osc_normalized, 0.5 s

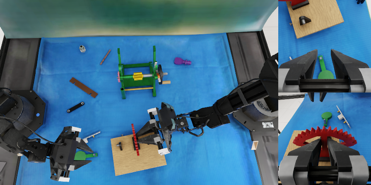R -116 4 98, -21 94 -26, 97 18 -15, 9. L -169 164 114, -11 -67 -74, -99 16 1, 23. Camera -207 3 771, 36 -1 -93, -3 -100 0

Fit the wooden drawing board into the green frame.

[0.071, 0.002, 0.289, -0.061, 0.485, -0.011, 1.00, 0.009, 0.025, 0.070, -0.104, -0.173, -0.449, 0.31]
